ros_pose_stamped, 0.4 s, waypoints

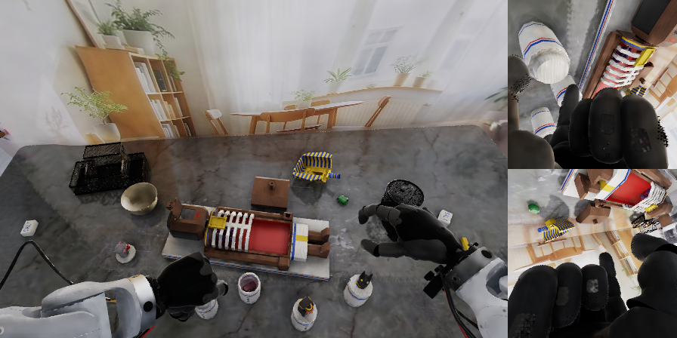R 383 -226 194, 16 85 -51, -99 12 -10, 33, tips -18 -129 217, -4 -164 201, -6 -114 116, 1 -118 100, 4 -112 83. L 306 98 97, 0 0 -100, 71 -70 0, 50, tips -29 137 200, -18 195 193, -14 134 98, -5 130 90, 3 129 80. Camera 93 -19 711, 66 1 -75, -1 -100 -2
right_pose: {position: {x: 0.3825, y: -0.2257, z: 0.1942}, orientation: {x: -0.592, y: 0.635, z: 0.295, w: 0.399}}
right_gripper: {position: 0.0328}
right_thumb: {thumb_x: -0.0181, thumb_y: -0.1291, thumb_z: 0.2170}
right_index: {index_x: -0.0038, index_y: -0.1637, index_z: 0.2011}
right_middle: {middle_x: -0.0060, middle_y: -0.1144, middle_z: 0.1158}
right_ring: {ring_x: 0.0011, ring_y: -0.1177, ring_z: 0.0998}
right_little: {little_x: 0.0040, little_y: -0.1124, little_z: 0.0830}
left_pose: {position: {x: 0.3061, y: 0.0978, z: 0.0966}, orientation: {x: 0.923, y: 0.386, z: -0.001, w: 0.002}}
left_gripper: {position: 0.0499}
left_thumb: {thumb_x: -0.0285, thumb_y: 0.1366, thumb_z: 0.1997}
left_index: {index_x: -0.0183, index_y: 0.1949, index_z: 0.1933}
left_middle: {middle_x: -0.0136, middle_y: 0.1342, middle_z: 0.0980}
left_ring: {ring_x: -0.0049, ring_y: 0.1296, ring_z: 0.0904}
left_little: {little_x: 0.0031, little_y: 0.1285, little_z: 0.0801}

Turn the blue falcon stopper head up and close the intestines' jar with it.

right_pose: {position: {x: 0.3824, y: -0.2256, z: 0.1942}, orientation: {x: -0.592, y: 0.635, z: 0.295, w: 0.399}}
right_gripper: {position: 0.0356}
right_thumb: {thumb_x: -0.0178, thumb_y: -0.1291, thumb_z: 0.2169}
right_index: {index_x: -0.0036, index_y: -0.1633, index_z: 0.2009}
right_middle: {middle_x: -0.0059, middle_y: -0.1144, middle_z: 0.1160}
right_little: {little_x: 0.0039, little_y: -0.1125, little_z: 0.0829}
left_pose: {position: {x: 0.3063, y: 0.0981, z: 0.0838}, orientation: {x: 0.923, y: 0.386, z: -0.001, w: 0.002}}
left_gripper: {position: 0.0523}
left_thumb: {thumb_x: -0.0283, thumb_y: 0.1369, thumb_z: 0.1997}
left_index: {index_x: -0.0181, index_y: 0.1945, index_z: 0.1932}
left_middle: {middle_x: -0.0135, middle_y: 0.1342, middle_z: 0.0981}
